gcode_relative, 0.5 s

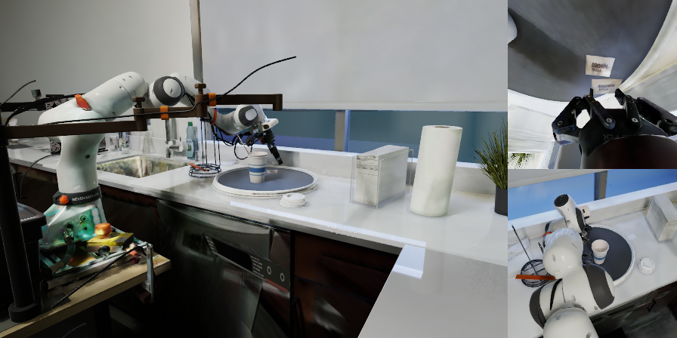R 856 -152 70, 31 -35 -88, 74 68 -1, 52. Camera -407 -1067 395, 74 63 -23, 65 -76 -2

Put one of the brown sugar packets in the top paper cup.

G91 G1 X-47.0 Y-11.1 Z92.8 A4.7 B5.0 C5.3 S11.1
